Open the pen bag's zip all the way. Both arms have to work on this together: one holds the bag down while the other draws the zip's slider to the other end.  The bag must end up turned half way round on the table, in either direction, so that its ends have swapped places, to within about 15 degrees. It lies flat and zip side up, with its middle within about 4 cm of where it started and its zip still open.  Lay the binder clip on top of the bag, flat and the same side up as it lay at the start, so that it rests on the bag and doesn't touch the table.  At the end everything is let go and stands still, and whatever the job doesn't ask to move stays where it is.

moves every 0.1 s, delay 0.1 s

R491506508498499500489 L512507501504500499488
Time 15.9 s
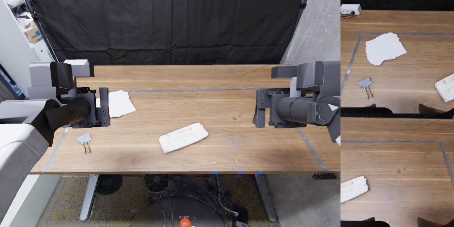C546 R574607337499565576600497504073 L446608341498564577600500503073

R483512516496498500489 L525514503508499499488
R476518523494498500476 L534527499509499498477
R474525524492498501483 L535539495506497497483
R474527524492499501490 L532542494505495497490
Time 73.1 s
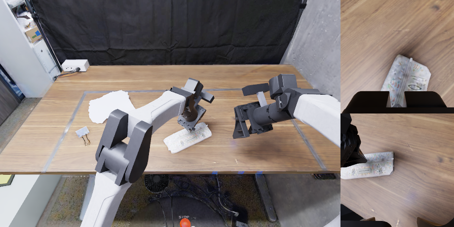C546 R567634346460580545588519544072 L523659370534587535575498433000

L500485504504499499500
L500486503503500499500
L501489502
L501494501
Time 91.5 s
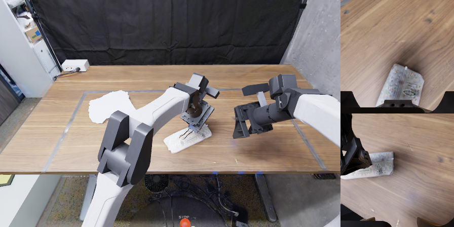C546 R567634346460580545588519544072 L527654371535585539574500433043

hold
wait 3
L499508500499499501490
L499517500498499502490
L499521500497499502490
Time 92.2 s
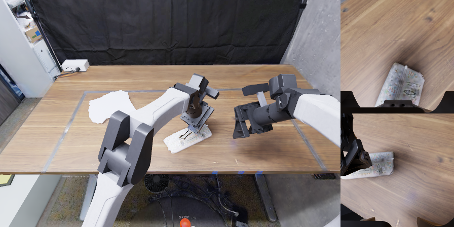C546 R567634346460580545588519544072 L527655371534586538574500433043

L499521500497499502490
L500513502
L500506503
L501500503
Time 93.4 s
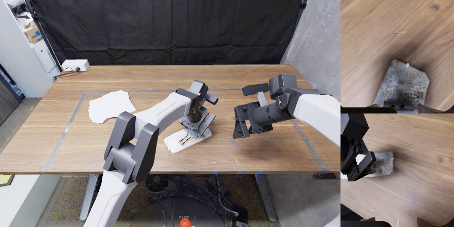C546 R567634346460580545588519544072 L527662370532588535574499433069

L499486501502499499500
L500474500504500497500
L500461500506500496500
L492450488506500496500
L483440476505500497500
L478442469505500497505
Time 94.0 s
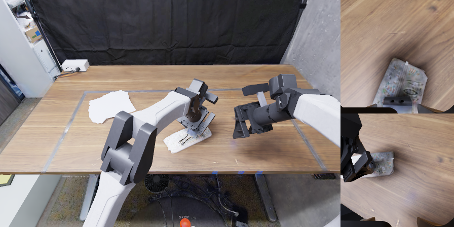C546 R567634346460580545588519544072 L526660370532588535574500433069

L479452471504500497505
L481468473
L484479477
L488485482
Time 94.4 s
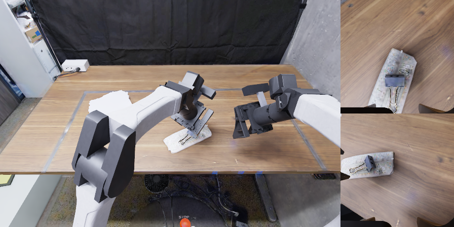C546 R567634346460580545588519544072 L520646360534586538574500433073

L490484485
L491481486
L492480486
L493480488503500499500
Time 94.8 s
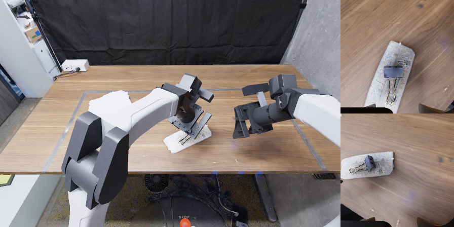C546 R567634346460580545588519544072 L518645356533587536574500433073

L493481488
L491483488
L490485487
L491486489
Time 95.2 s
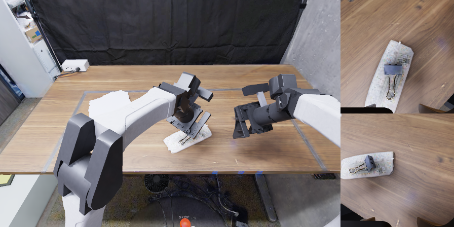C546 R567634346460580545588519544072 L517643355534586537574500433073

L492487491
L493488492
L494489492
L494489493
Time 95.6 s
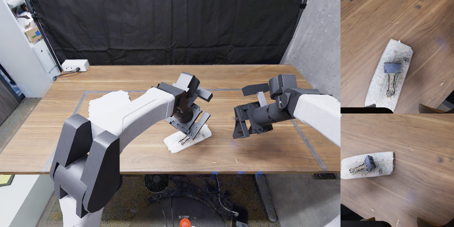C546 R567634346460580545588519544072 L516642354534586537574500433073

L494488493
L495489496
L497492498
L498498499
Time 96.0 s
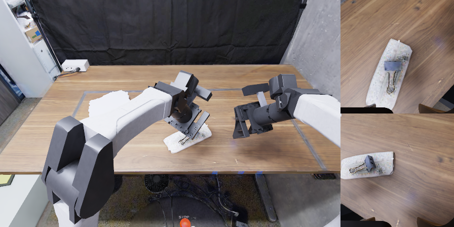C546 R567634346460580545588519544072 L515639352535585539574500433073

L499503499
L499504499
L499502500
hold
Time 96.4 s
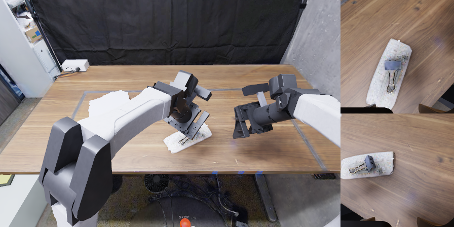C546 R567634346460580545588519544072 L515639352535585539574500433073

hold
hold
hold
hold
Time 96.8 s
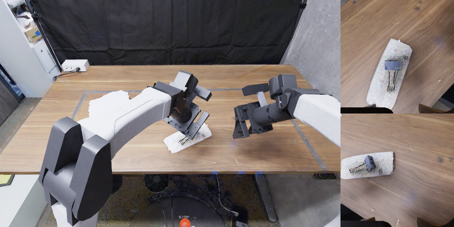C546 R567634346460580545588519544072 L515639352534586539574501433073

hold
hold
hold
hold
